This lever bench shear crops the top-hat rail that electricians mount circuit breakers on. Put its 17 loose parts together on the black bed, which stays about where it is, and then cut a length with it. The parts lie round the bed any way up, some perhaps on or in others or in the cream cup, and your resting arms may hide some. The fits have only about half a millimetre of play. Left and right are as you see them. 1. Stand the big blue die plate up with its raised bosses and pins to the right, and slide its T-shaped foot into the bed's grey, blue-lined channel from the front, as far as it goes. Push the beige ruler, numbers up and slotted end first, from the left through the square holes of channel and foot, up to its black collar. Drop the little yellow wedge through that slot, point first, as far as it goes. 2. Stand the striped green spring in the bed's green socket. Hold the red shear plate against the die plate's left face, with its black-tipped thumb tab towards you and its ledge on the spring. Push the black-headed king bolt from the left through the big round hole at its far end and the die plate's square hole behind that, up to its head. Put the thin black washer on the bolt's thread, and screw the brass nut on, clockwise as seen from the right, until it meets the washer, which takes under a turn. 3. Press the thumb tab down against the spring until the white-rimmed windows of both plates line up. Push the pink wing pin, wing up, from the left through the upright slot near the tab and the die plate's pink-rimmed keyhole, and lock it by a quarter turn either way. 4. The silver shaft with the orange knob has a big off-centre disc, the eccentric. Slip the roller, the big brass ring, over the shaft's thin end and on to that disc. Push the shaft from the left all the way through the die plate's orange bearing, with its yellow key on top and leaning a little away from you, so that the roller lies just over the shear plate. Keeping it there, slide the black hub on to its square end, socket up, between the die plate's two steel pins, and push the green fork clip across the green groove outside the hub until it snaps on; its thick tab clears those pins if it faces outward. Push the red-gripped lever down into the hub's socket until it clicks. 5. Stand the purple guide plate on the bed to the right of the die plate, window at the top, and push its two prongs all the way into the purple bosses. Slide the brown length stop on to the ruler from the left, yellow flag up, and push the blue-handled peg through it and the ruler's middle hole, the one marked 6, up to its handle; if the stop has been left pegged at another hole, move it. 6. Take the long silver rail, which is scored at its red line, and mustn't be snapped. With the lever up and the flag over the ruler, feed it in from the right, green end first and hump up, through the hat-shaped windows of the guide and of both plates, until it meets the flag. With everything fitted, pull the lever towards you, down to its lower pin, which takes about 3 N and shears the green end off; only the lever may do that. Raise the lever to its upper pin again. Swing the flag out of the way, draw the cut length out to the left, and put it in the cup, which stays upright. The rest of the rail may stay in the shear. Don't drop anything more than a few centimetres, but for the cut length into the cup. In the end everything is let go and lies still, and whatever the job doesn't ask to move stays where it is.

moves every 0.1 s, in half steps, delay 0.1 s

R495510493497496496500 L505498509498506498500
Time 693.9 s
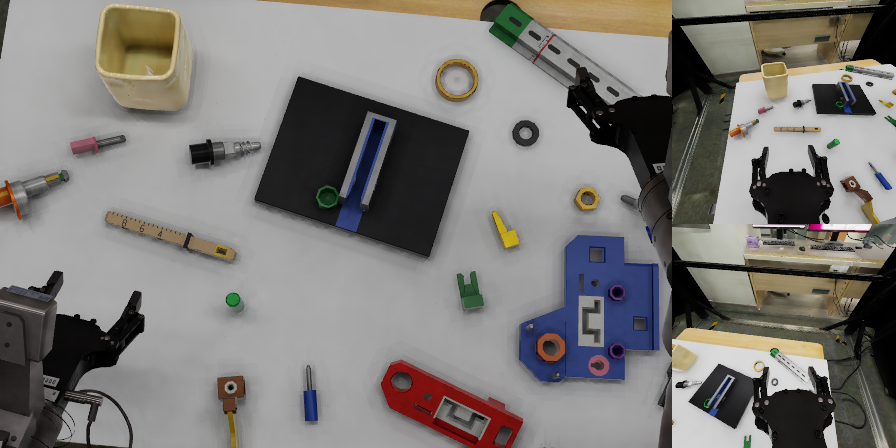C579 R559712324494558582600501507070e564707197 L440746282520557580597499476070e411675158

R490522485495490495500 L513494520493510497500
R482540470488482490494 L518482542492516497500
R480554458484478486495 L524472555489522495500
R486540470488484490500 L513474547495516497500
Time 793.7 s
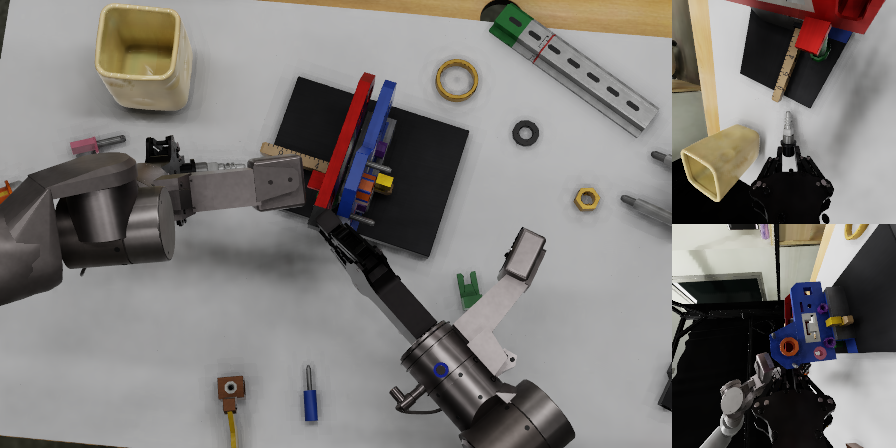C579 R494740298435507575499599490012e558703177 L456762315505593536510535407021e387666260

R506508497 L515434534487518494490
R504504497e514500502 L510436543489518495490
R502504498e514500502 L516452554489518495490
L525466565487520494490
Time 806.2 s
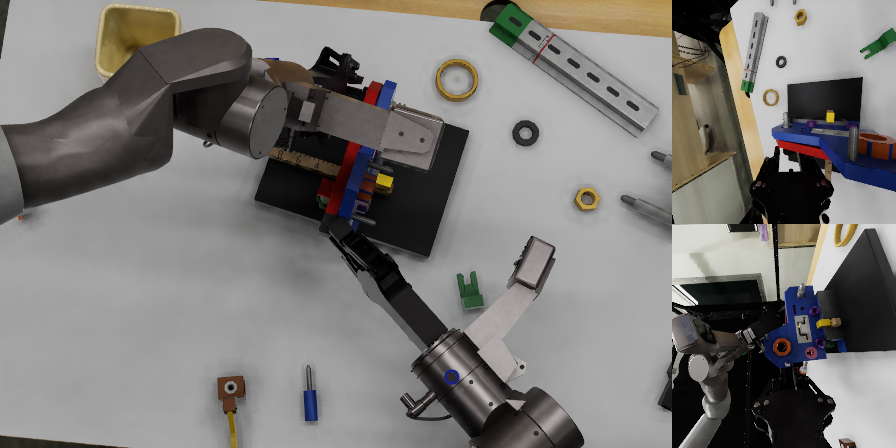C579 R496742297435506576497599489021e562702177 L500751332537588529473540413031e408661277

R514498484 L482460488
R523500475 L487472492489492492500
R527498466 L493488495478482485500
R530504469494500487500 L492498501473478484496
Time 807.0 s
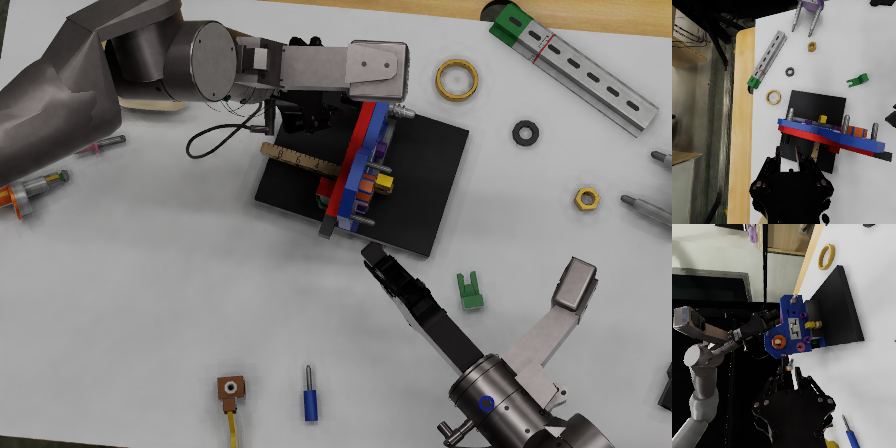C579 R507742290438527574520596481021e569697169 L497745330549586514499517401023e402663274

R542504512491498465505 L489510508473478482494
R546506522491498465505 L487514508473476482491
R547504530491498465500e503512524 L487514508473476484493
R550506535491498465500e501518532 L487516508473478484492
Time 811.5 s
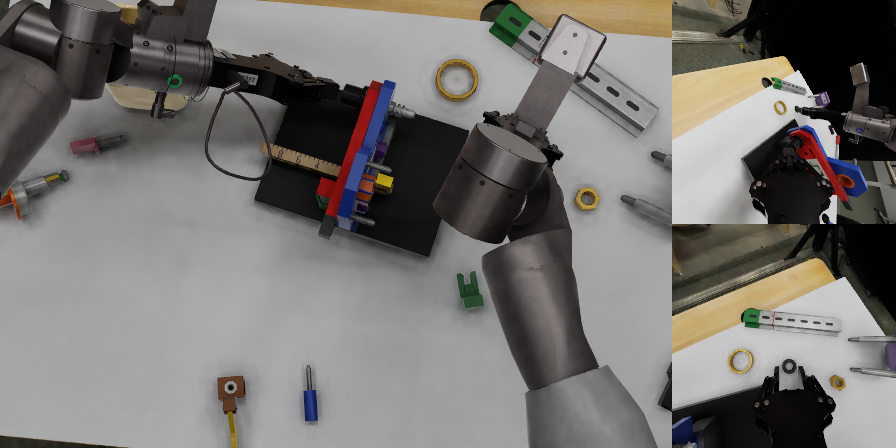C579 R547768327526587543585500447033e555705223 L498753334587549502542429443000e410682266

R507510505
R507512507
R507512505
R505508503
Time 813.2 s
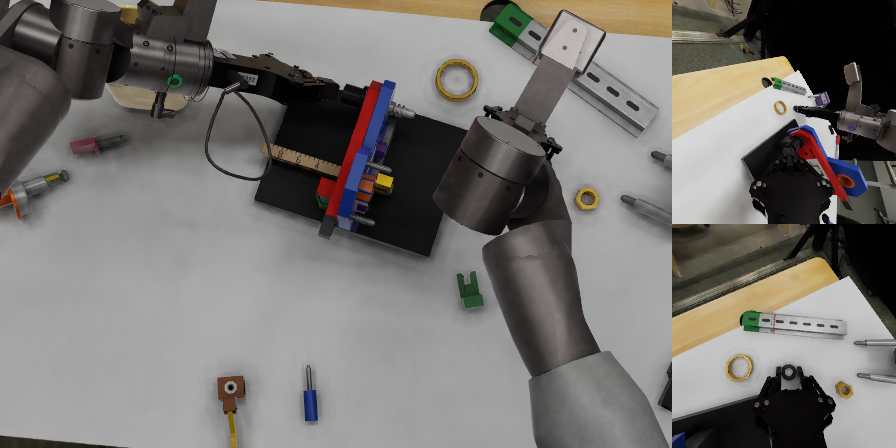C579 R548771330526586543585501447027e556705226 L498753334587549502542429443000e410682266

R502500500500500500474
R502500498500500500474
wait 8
R500490500
R500480500
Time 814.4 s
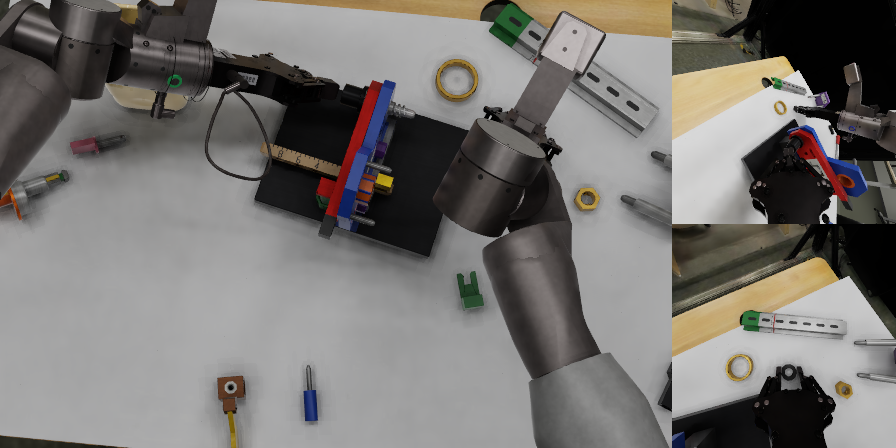C579 R548771329526586543585501447027e556705225 L498753334587549502542429443000e410682266

R500468502501500504490
R500462502501502508490
R500466502503506520490
R496474501505506532490
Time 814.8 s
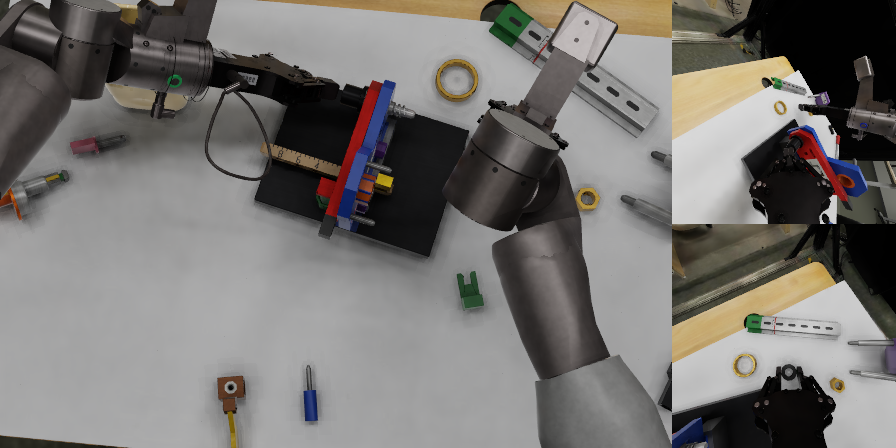C579 R547764329520588543584508446027e557705224 L498753334587549502542429443000e410682266

R496480499505508536490
R493482497505508536490
R489484495505508536490
R491484493505508534490
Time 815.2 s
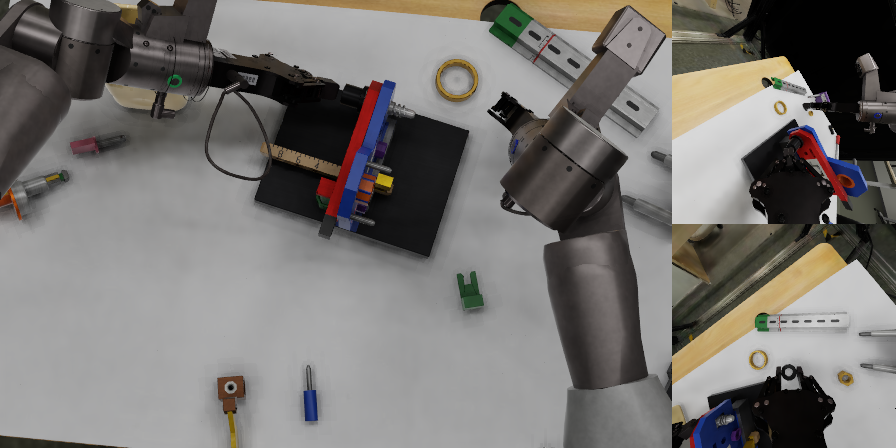C579 R545760329498589546576531442027e558706220 L498753334587549502542429443000e410682266

R487486494505508534490
R485488494505508536490
R483490492505508536490e515502476
R480490491505508536490e517502475
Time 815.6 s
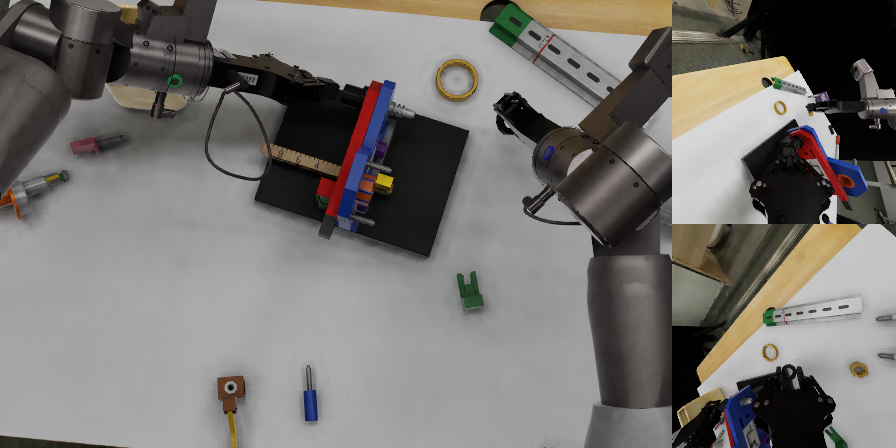C579 R540757328477584549561552440027e558707215 L498753334587549502542429443000e410682266

R483494492503508534490
R481494493503508534490
R477494493505508536490
R475498492503508536490
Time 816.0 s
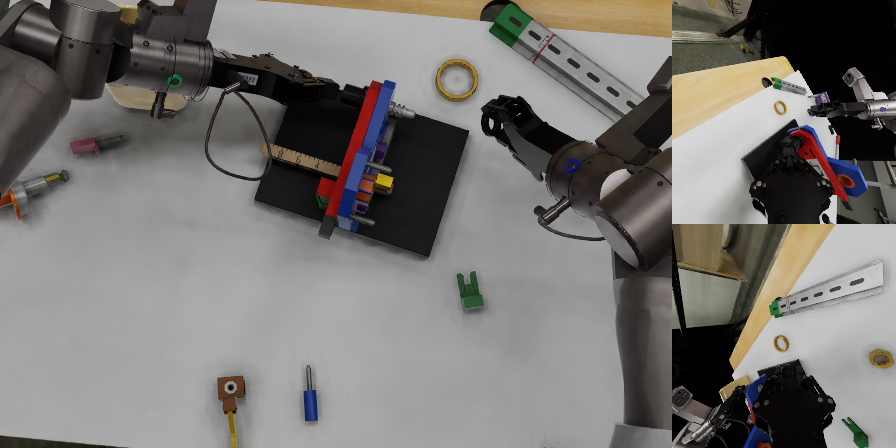C579 R536755327459574554543568440027e559707211 L498753334587549502542429443000e410682266

R474500490501508536490e505500479
R473498494503508536490e509500480
R477502493503508534490
R477502493503508536490
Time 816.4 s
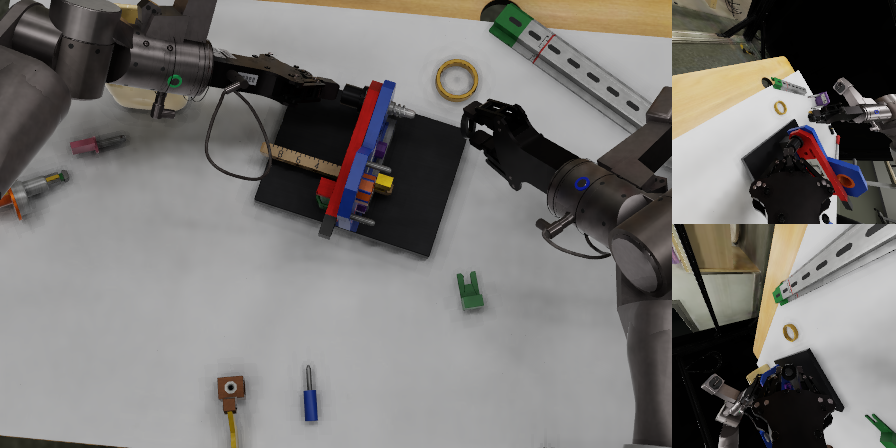C579 R530753326444559558520578440027e559708208 L498753334587549502542429443000e410682266

R475502495503508536490
R473502498503508536490
R474502500503508536490e504500497
R476504501503506532490e508500501
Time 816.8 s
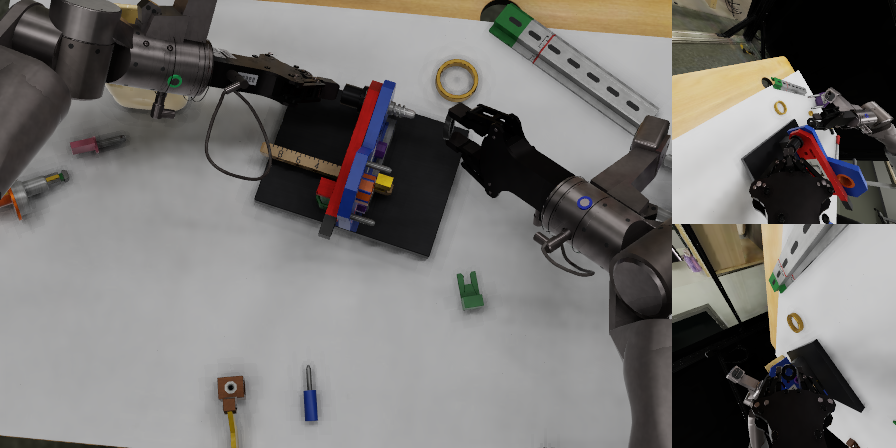C579 R525752326434540564494582443027e557708206 L498753334587549502542429443000e410682266

R486508498501502518490
R488504502499502510490
R485498506501502508490
R483498507501502508490
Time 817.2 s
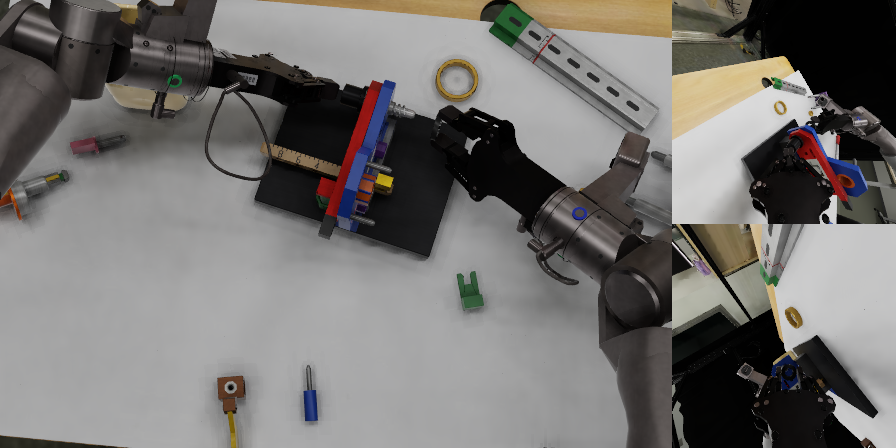C579 R523753325432533565485581443027e558708206 L498753334587549502542429443000e410682266

R483498507501502508490e511498505
R481496507501500508490e515498506
R488502502
R496500503
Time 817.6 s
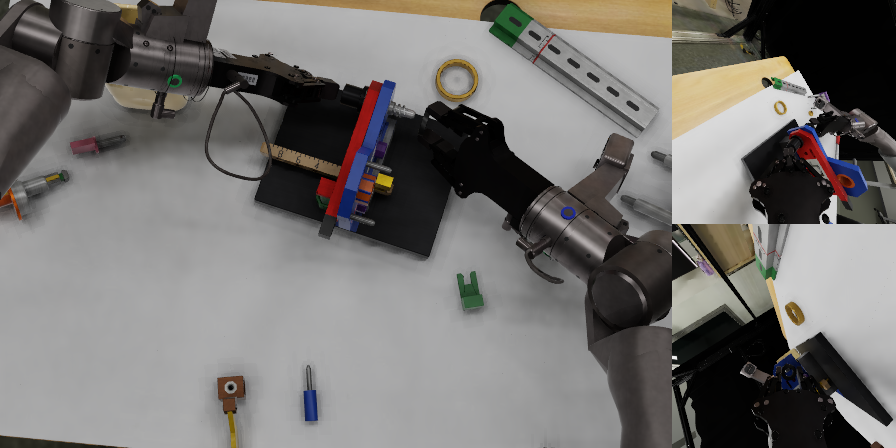C579 R520753326431530566481580444027e559708207 L498753334587549502542429443000e410682266

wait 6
L504500499
L506500499
L508500497
L510500497
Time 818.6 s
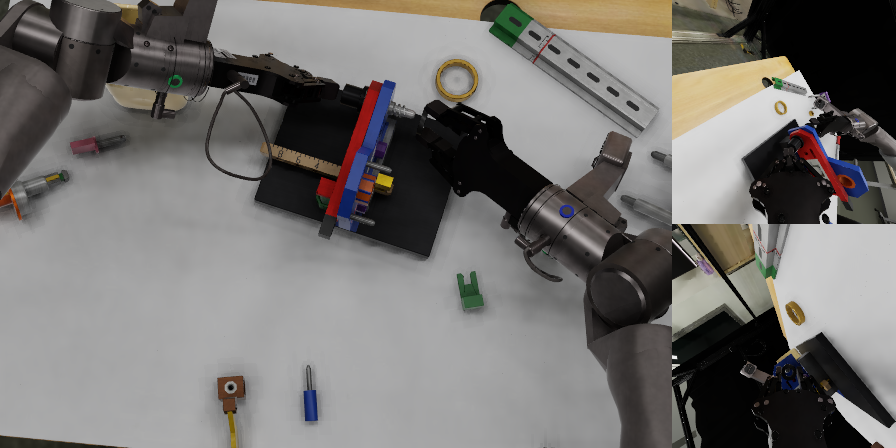C579 R520753326431529566481580444027e559708207 L498753334587550503542430443000e410682266

L510498497
L510498497
L510498497
L508500497
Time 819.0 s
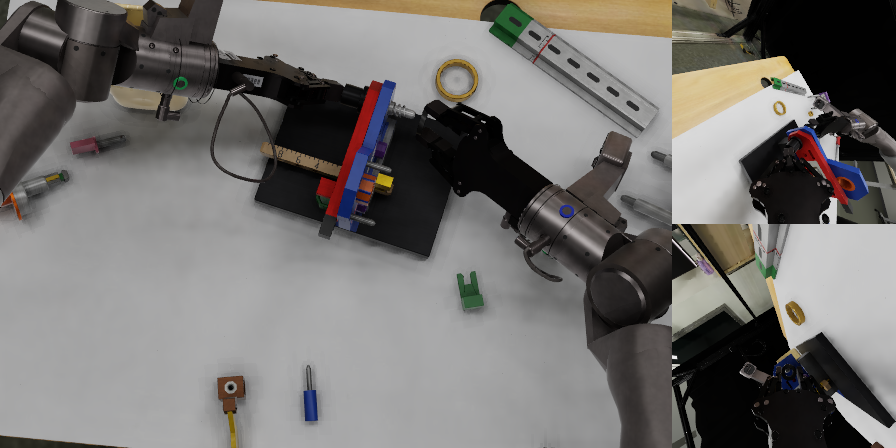C579 R520753326431529566481580444027e559708207 L499753333587550503542430443000e411682266

L510498497
L512498496
L512498496
L513498494
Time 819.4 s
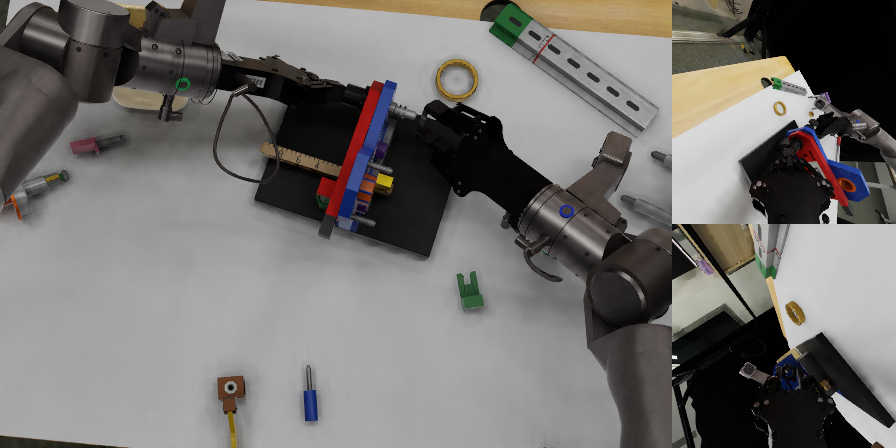C579 R520753326431529566481580444027e559708207 L499753334586550503543430443000e411682266

L500500500500500500500
hold
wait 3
R494500503500502500490
R489500506
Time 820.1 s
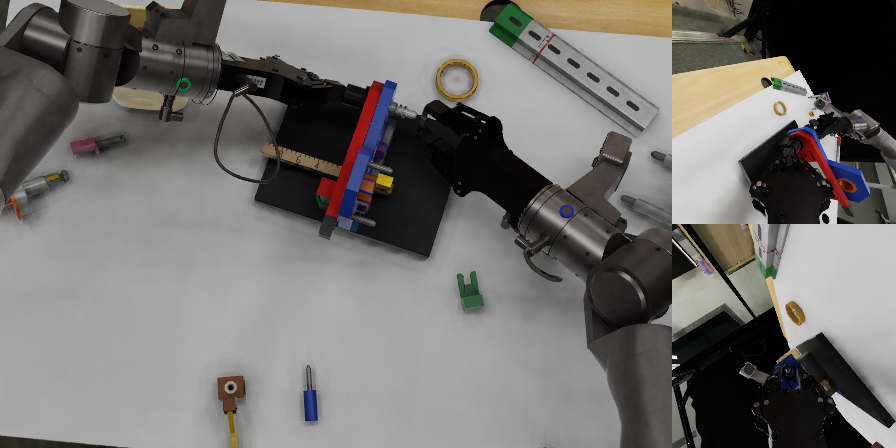C579 R520753327431529566480580444027e559708207 L499753334586550503543430443000e411682265

R486500504
R490500501
R492500503
R492500503e514498498
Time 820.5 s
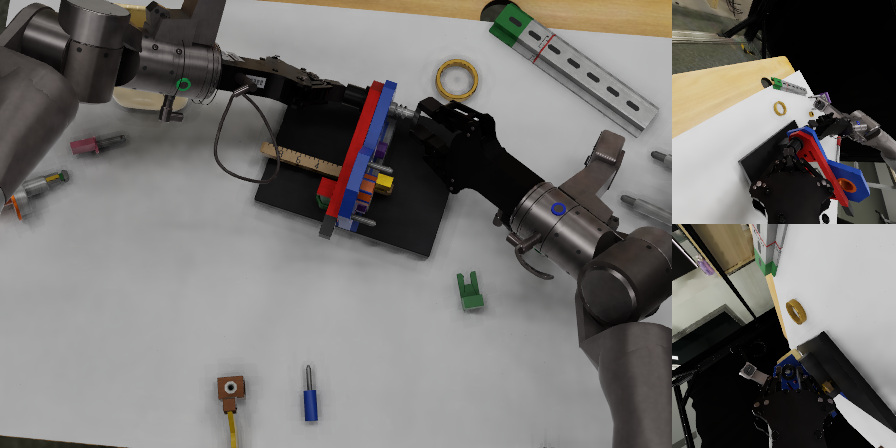C579 R518753327431529566480580444027e558708207 L499753334587550503543430443000e411682265

R488500504e514498498
R488502502
R486500504
R484500504
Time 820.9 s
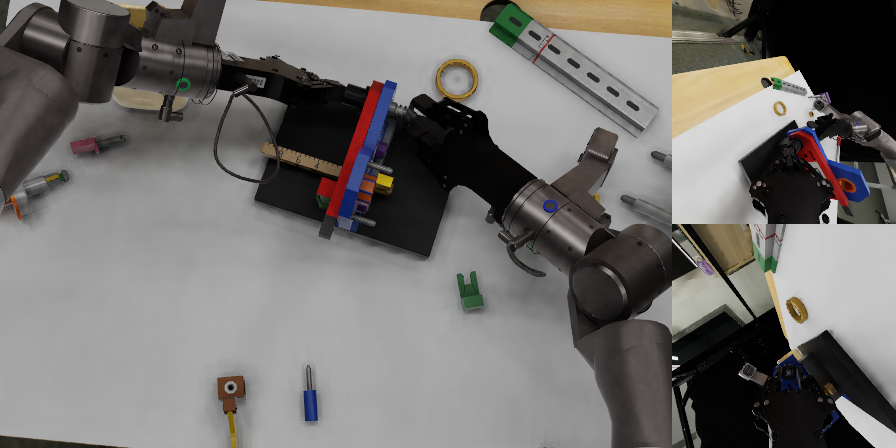C579 R516753328431529567480580444027e559708208 L499753334587550503543430443000e411682265

R484500504
R484500504
R484500504e510498501
R486500502e512498500
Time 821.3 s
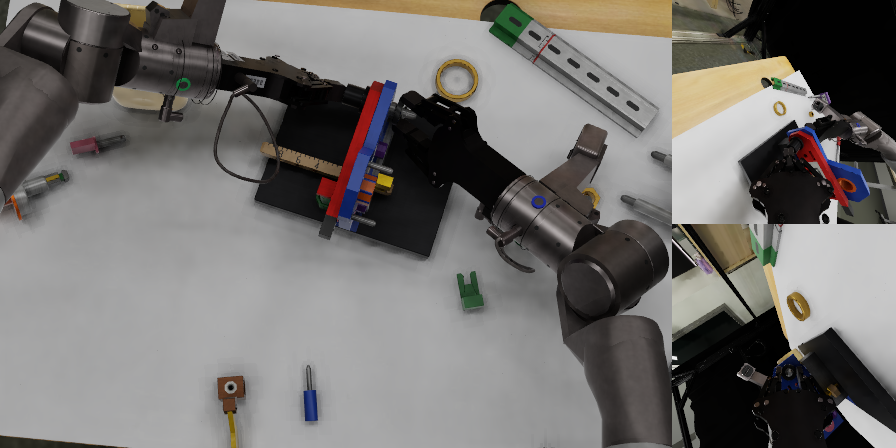C579 R513753329432529567480580444027e559708209 L499753334587550503543430443000e411682265

R490500501
R492500501
R492500501
R500500500
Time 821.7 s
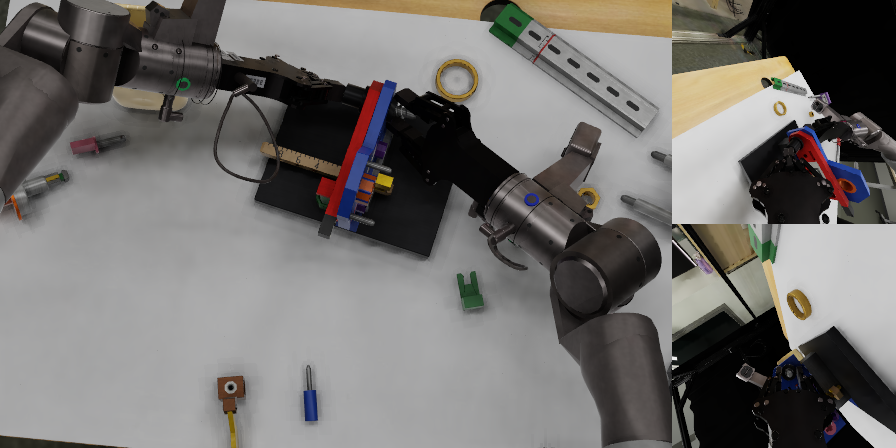C579 R512753330431530567480580444027e560707209 L499753334587550503543430443000e411682266

hold
hold
hold
R496500501
R494500501
R494500501
R492500503
R500500500
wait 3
R501498496
R501496494498502498490
R501498496
hold
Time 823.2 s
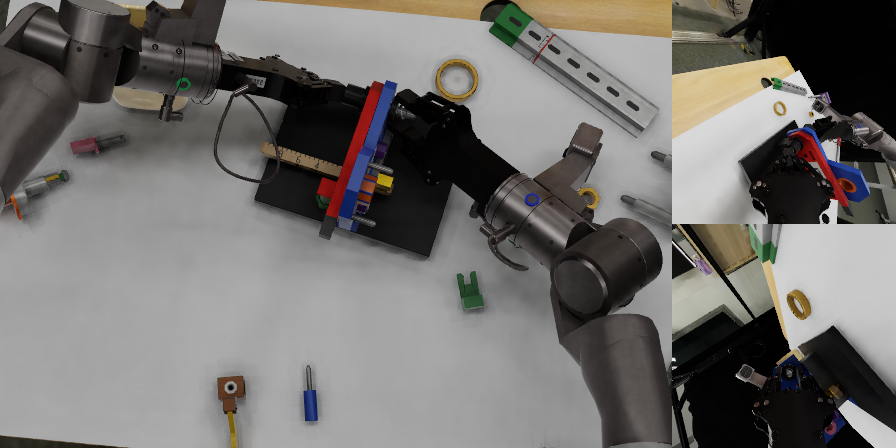C579 R513753329432531567481580443027e560708209 L499753334587550503543430443000e411682266

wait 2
R496500499
R494500501
R492500501
R490500501
R492500501
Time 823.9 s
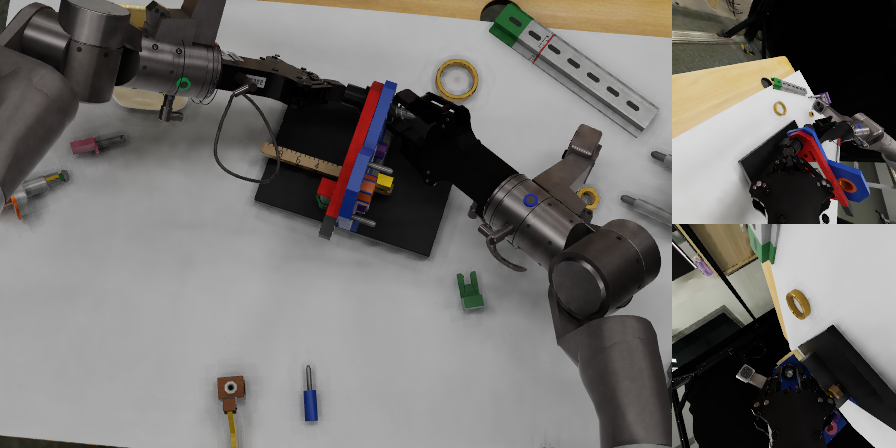C579 R512753329432531567480580443027e559708208 L499753334586550503543430443000e411682266

R500500500
hold
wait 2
R498500500500500500514
R498500500500500500511
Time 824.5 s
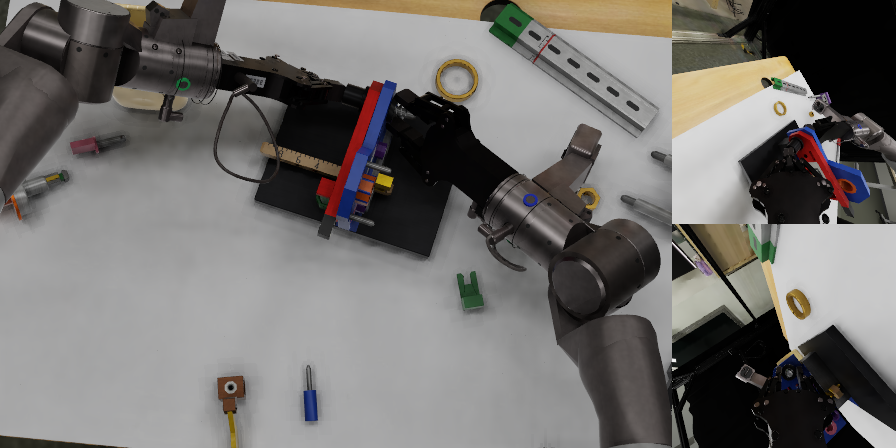C579 R512753329432531567480580443028e559708208 L499753334586550503543430443000e411682266

R500500500500500500509
hold
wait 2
R507498493
R514494486
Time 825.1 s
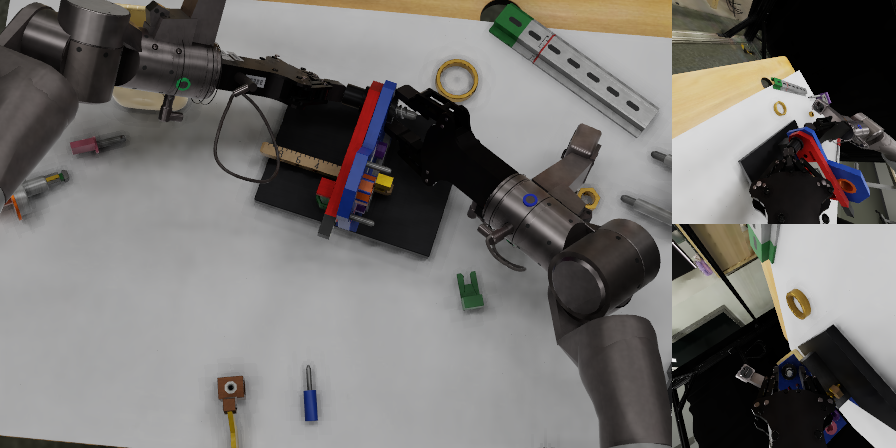C579 R512752329432530567480580443037e560708207 L499753334587550503543430443000e411682266

R527492476
R536490471
R529496478506498483500
R518500485512494468500
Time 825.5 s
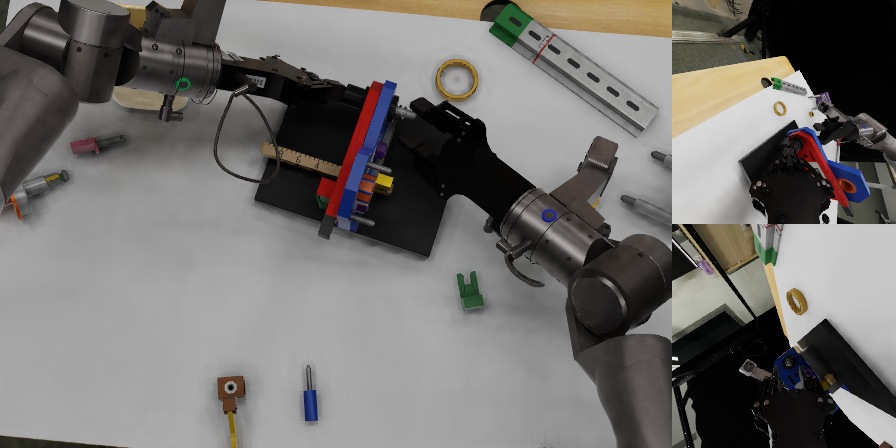C579 R517751324433532567484582445037e563707203 L499753334587550503543430443000e411682266

R513496490515492465500
R513498490516492467500
R515500490518490467500
R512498488518490467500
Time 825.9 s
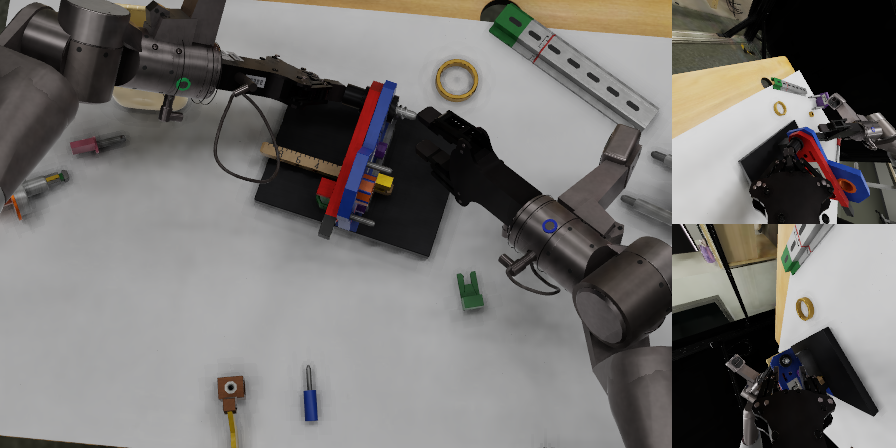C579 R519750322437540567509589455037e567706199 L499753334587550503543430443000e411682266

R515498490518490469500
R514498488520488469500
R517502490520488469500
R514500488520488469500
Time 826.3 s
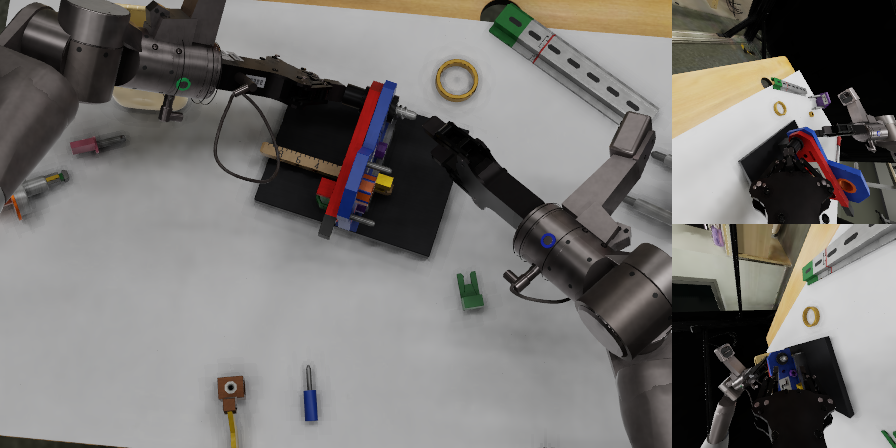C579 R522749320441545568533589469037e573704197 L499753334587550503543430443000e411682266

R514500488520488471500
R514500488520486471500
R516502488520484471500
R517500490522484471500
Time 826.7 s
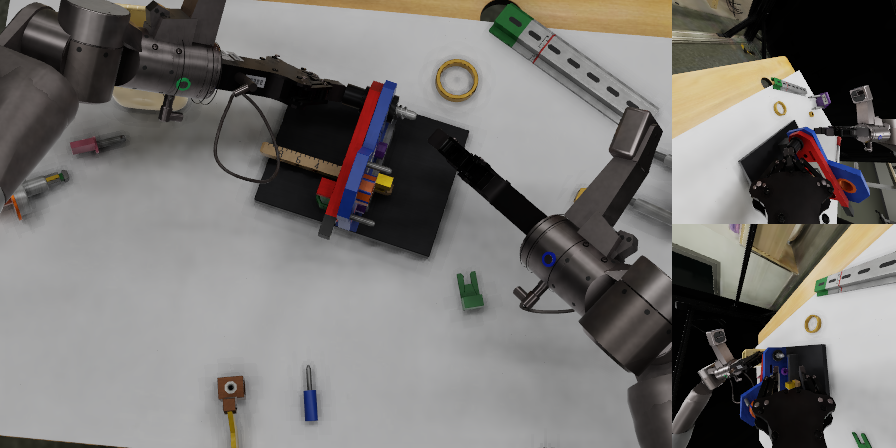C579 R524749318444546568553584487037e579702195 L499753334587550503543430443000e411682266

R519502489522484473500
R516502488520482473500
R518504487520482473500
R517500490522482473500
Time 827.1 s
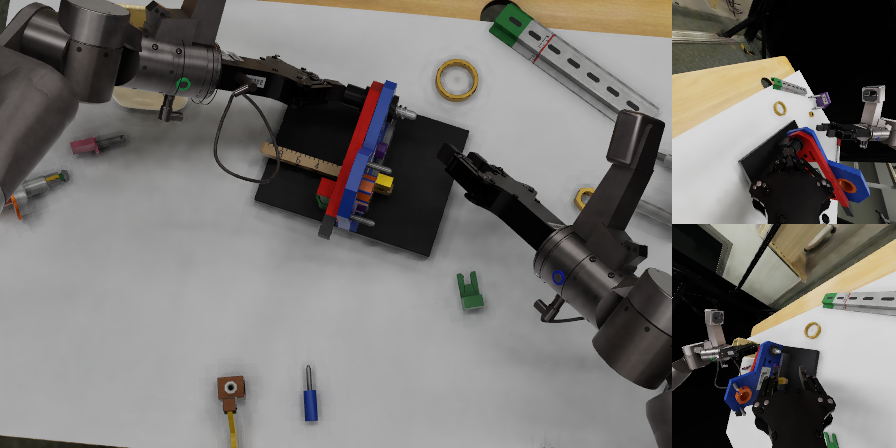C579 R527749315444547569569572508037e586698195 L499753334587550503543430443000e411682266

R517500490520482473500
R514500488521480475500
R517500490521478475500
R519502491520478473500
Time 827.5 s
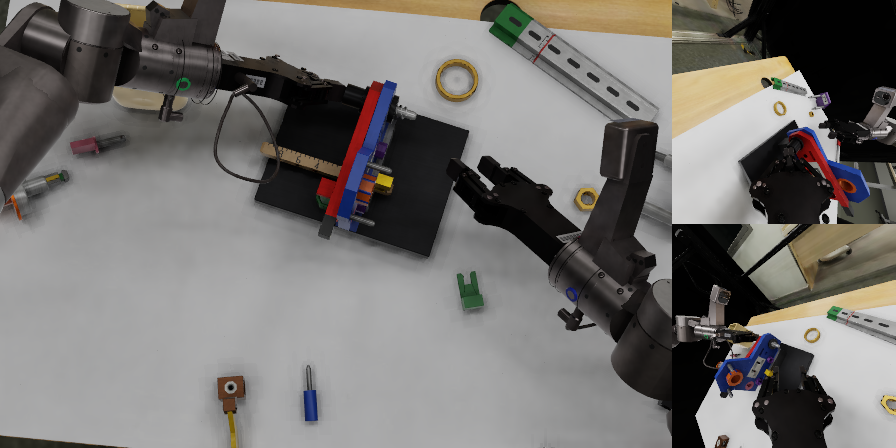C579 R530750313443547567579555529037e593694195 L499753334587550503543430443000e411682266

R521502493520480473500
R519502491519478475500
R517502492519476475500
R519500493519478475500e519482505
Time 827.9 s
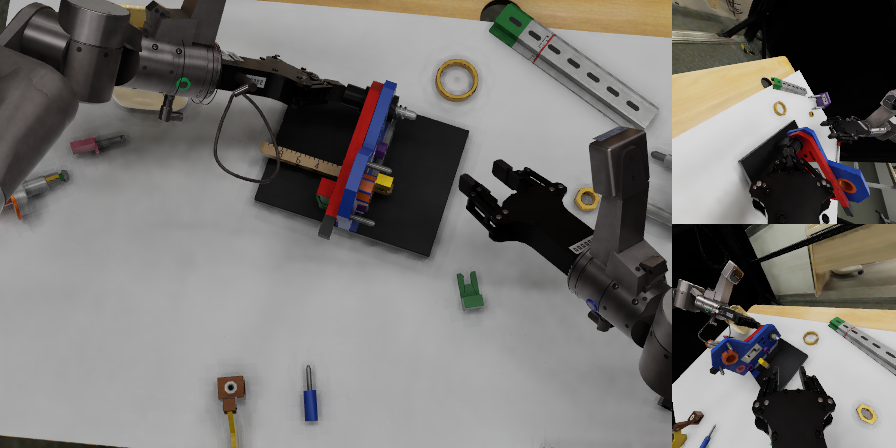C579 R533750311441548565581534548037e599689197 L499753334587550503543430443000e411682266

R519500491517478475500e519484505
R519500493517476475500
R519500493516474473500
R519502493516476473500
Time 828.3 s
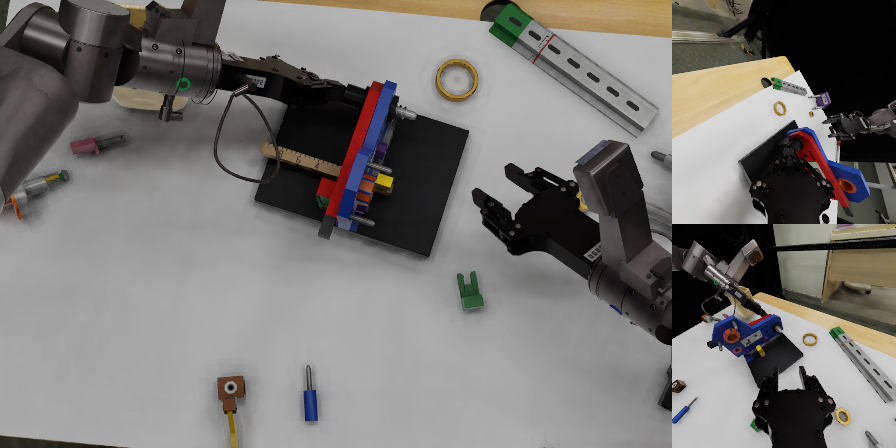C579 R536751308439552560575513565037e603685199 L499753334587550503543430443000e411682266

R517502493517476475500
R517502493517474475500
R520502495514474474500
R520500495514476474500
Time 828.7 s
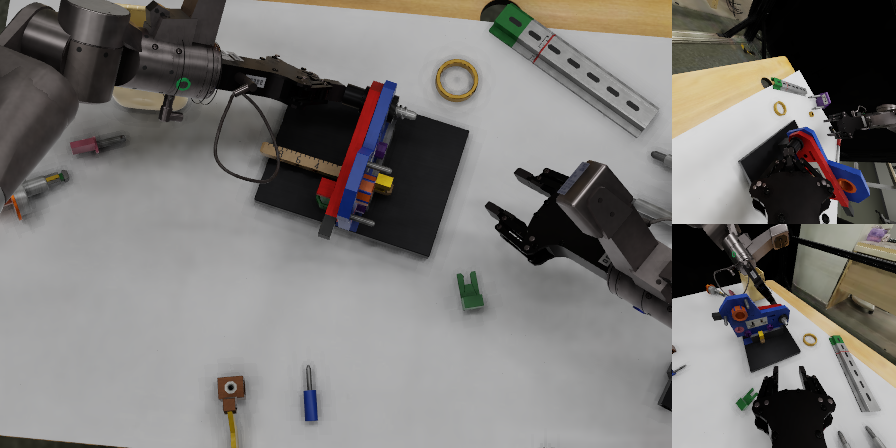C579 R540752306438557554562493578037e607681201 L499753334587550503543430443000e411682266

R518500495514474474500
R515500492512474474500
R516500496512474474505
R513500494512474474505
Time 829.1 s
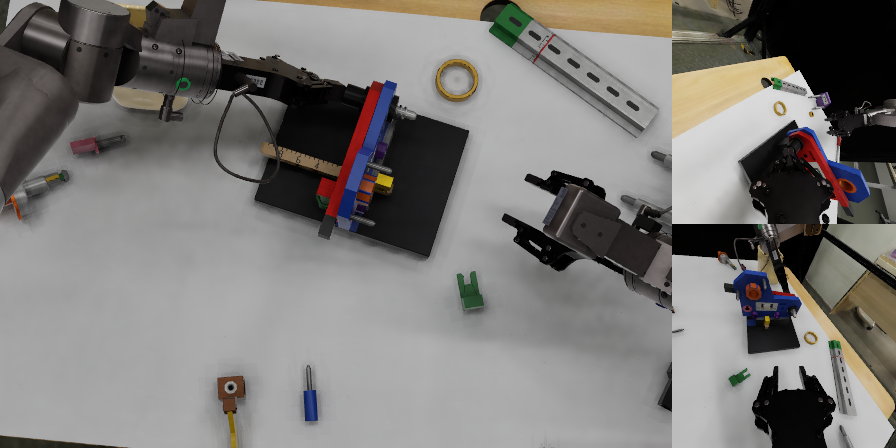C579 R543753304441564548543475587038e610677204 L499753334587550503543430443000e411682266

R516500496512474474500
R514500496512474472500
R516500498512476472500
R514500496510476472500
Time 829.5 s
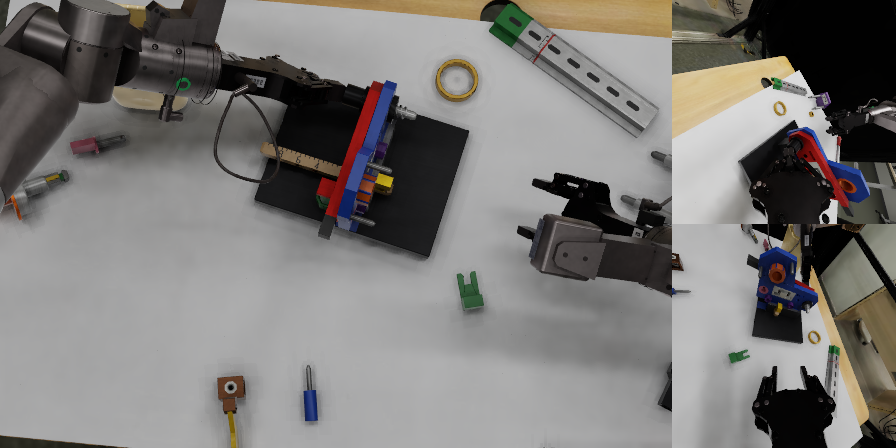C579 R546754303446572544521461590041e612674206 L499753334587550503543430443000e411682266

R514500496510476472500
R512500496510476472500
R514502496510476470500
R514502498508476471500
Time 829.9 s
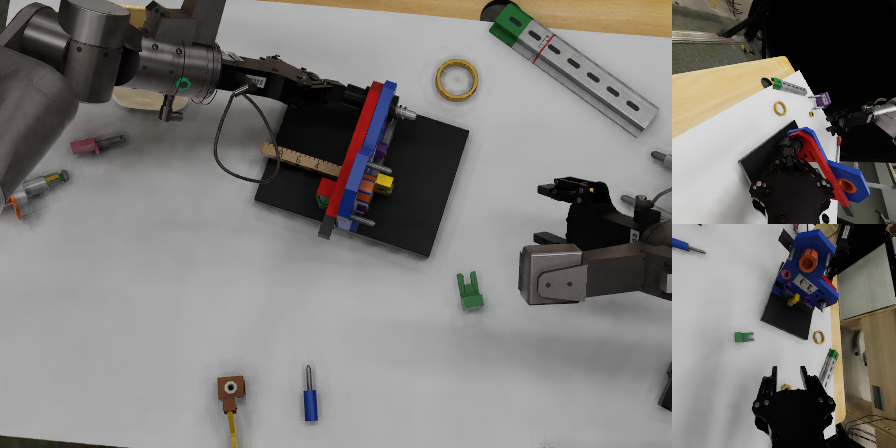C579 R550756302455580540496453588041e613672208 L499753334587550503543430443000e411682266

R512500498508476471500
R512500500510478470500
R510502499510478470500
R510502499508478469500
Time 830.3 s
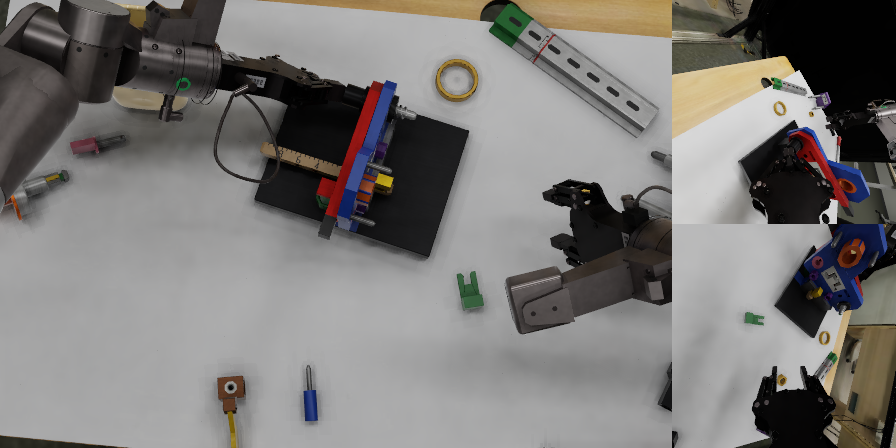C579 R553757301468586539471452583041e613671211 L499753334587550503543430443000e411682266

R510502501508478469500
R506500501510480470500
R506502501510480470500
R504504499510480468500
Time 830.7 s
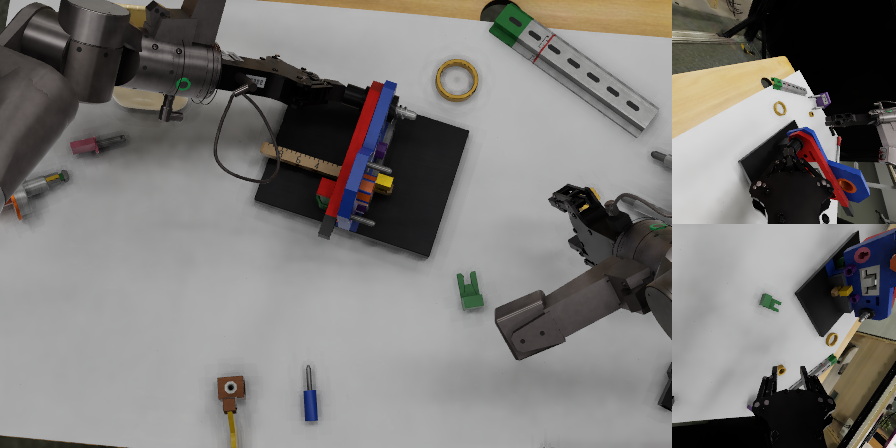C579 R556758301483590540448457574041e613672213 L499753334587550503543430443000e411682266

R506504501510482468500
R502504500508482469500
R504504501510482468500
R501504504510482468500
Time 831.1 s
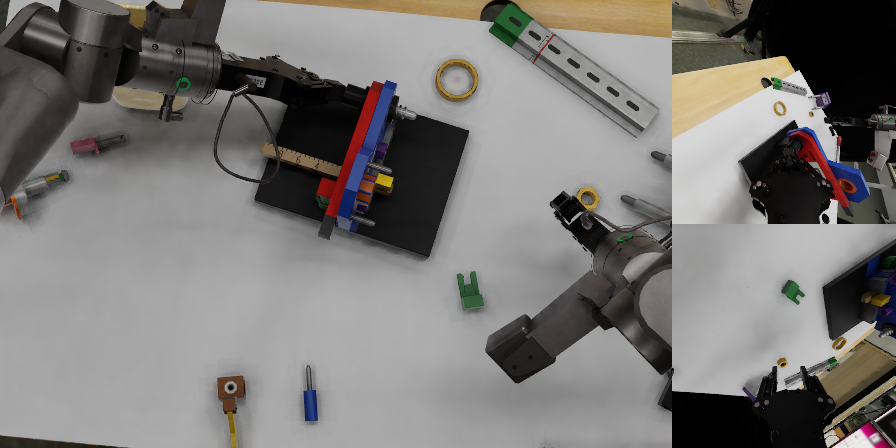C579 R559759301500589546430468564041e611674215 L499753334587550503543430443000e411682266

R502506502510484468500
R501504504512484468500
R503506504512484468500
R501508504512486468500
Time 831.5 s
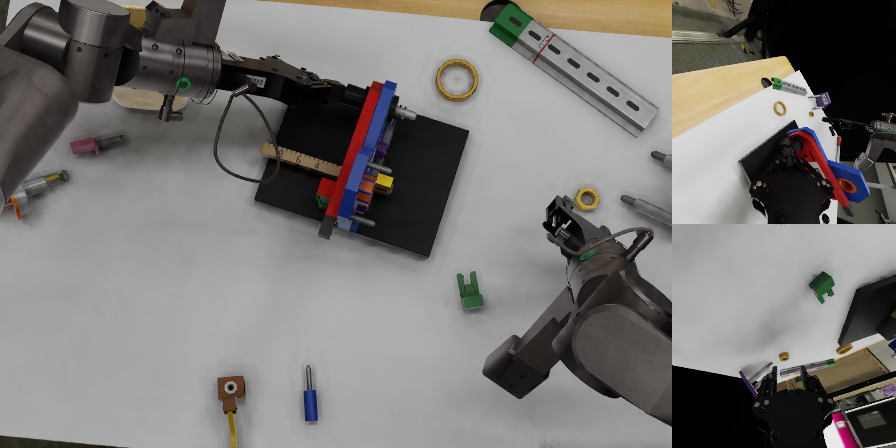C579 R560760302516583554417482553041e608677218 L499753334587550503543430443000e411682266

R503508504512486468500
R499508504512486468500
R501510508509492479500
R499514508505496491500
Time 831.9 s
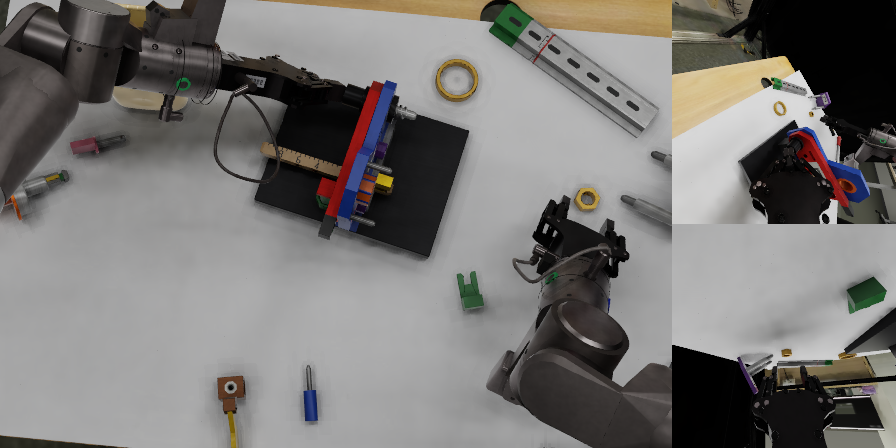C579 R561761303528574562411496545041e605681220 L499753334587550503543430443000e411682266

R505510509503498493500
R503510510503496493500
R504508512503496493500
R503504508
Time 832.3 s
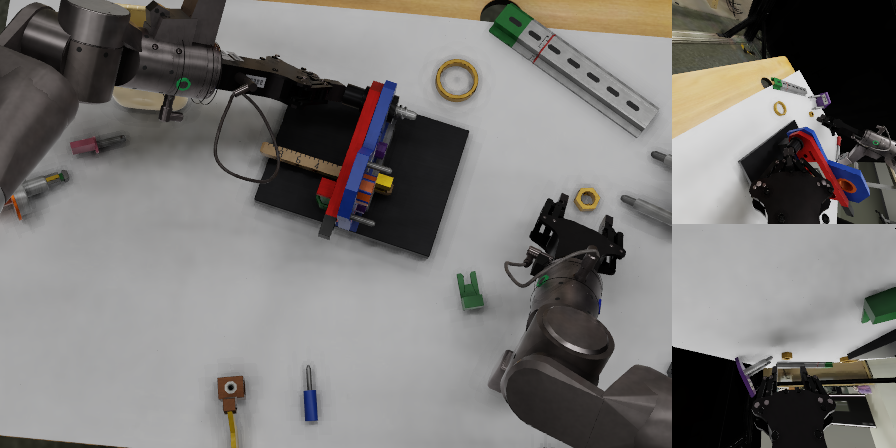C579 R562764305530571564410499543041e603682221 L499753334587550503543430443000e411682266

R499500504
Re495506495
hold
hold
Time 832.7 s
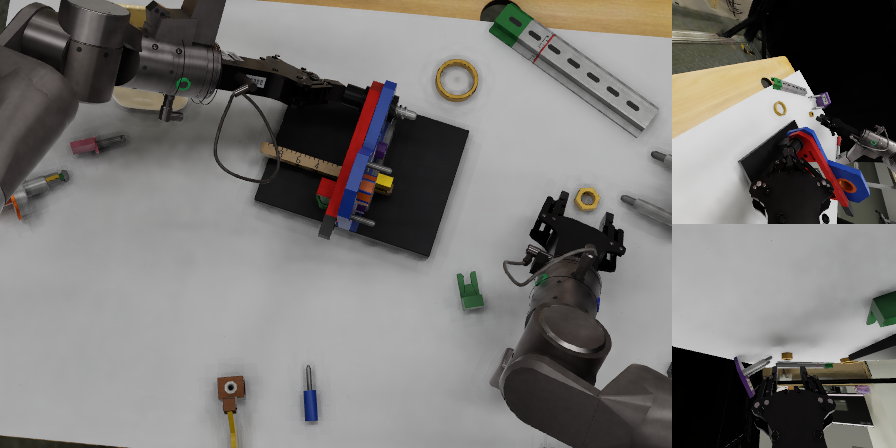C579 R562764305530571564410499543041e603683221 L499753334587550503543430443000e411682266

hold
hold
hold
hold
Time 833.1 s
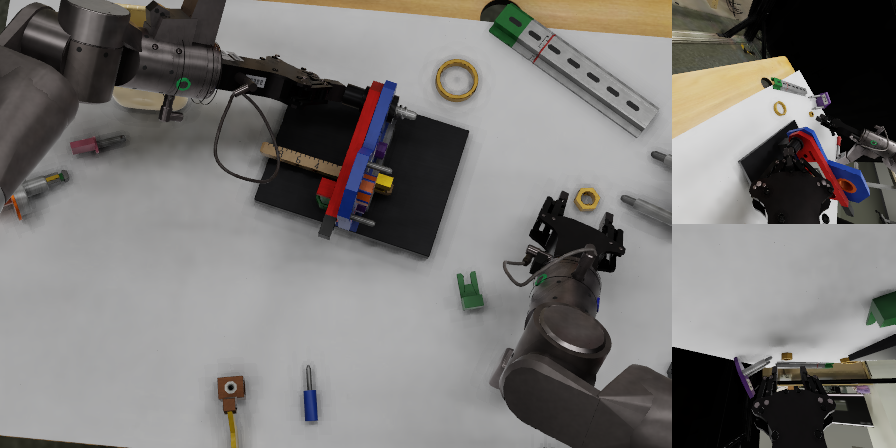C579 R562764305530571564410499543041e602683221 L499753334587550503543430443000e411682266

hold
R505508509
R508516515
R510518517
R505510509
R505506509
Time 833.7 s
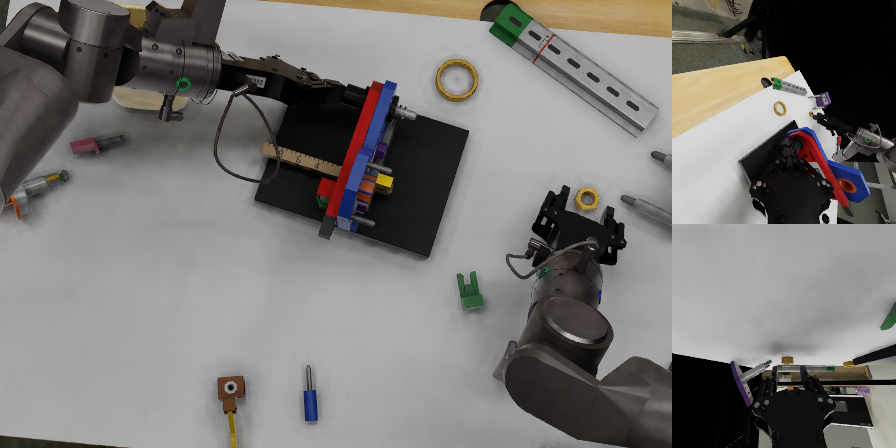C579 R564767308530571564410500543041e601684221 L499753334587550503543430443000e411682266

R503508510
R506510511
R504510512
R506510511
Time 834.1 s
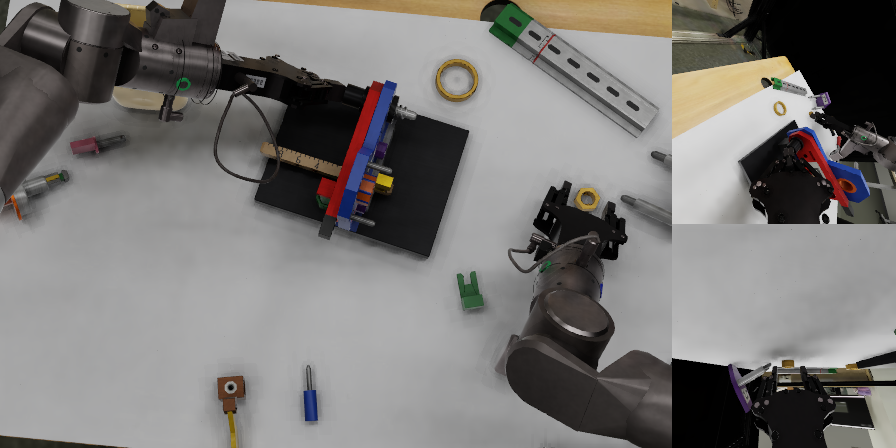C579 R564769309530571564409500543041e601685222 L499753334587550503543430443000e411682266

R503508510
R503502504498502500460
R500500502498502500460
R500498502500500500472
